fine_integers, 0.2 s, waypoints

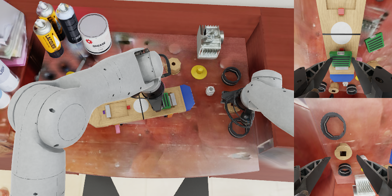R 466 -314 75, 26 -3 -96, 11 99 0, 81. L 461 -32 79, 4 -22 -97, 97 25 -2, 59. Camera 103 -12 972, 38 2 -93, 6 -100 0
46598,-31350,7498,1550,28717,-242,8057,46078,-3240,7866,18148,23408,-2260,5946

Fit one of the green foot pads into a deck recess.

46593,-31355,7492,1565,28721,-239,7981,46234,-3362,7696,18145,23404,-2217,1864
